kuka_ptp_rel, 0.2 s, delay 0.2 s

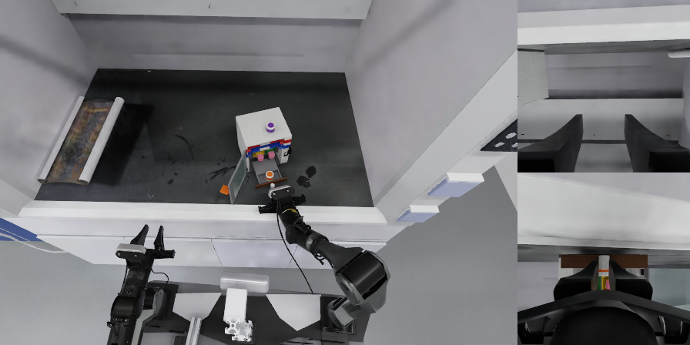R joints 40 95 -39 39 -26 -26, 370 -81 32, 83 30 -47, -34 94 0, 12. L joints -1 1 -3 2 15 -1, 184 295 101, 99 -1 -14, 1 100 2, 41. Camera -86 -37 940, 51 2 -86, 6 -100 1

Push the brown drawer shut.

R: GRIP(10.7)
L: PTP_REL {A1 0.31, A2 -0.28, A3 0.12, A4 -1.05, A5 0.14, A6 1.09}
L: GRIP(41.1)
